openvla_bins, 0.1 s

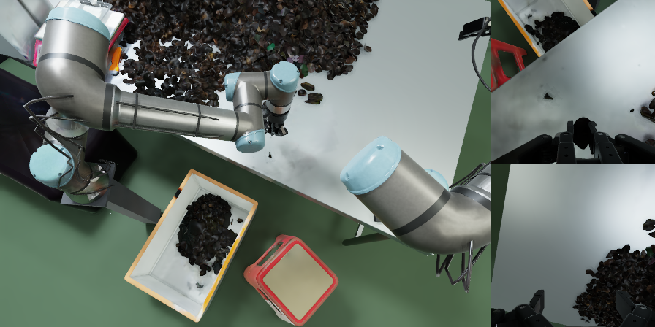R 621 -339 749, 1 -15 99, -100 -5 0, 87. L 97 -122 1004, -1 33 94, -46 -84 29, 20. Camera 1009, 1 -33 -94

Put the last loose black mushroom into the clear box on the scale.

128 128 128 128 128 128 255 117 108 133 128 126 123 61
